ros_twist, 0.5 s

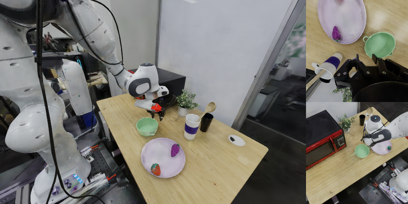R 481 -70 145, 16 -5 -99, -24 97 -8, 55. Camera 67 -484 606, 58 64 -51, 74 -68 0

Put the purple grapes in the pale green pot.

twist: {linear: {x: -0.006, y: -0.114, z: -0.027}, angular: {x: 0.02, y: 0.09, z: -0.02}}
gripper: {position: 0.062}
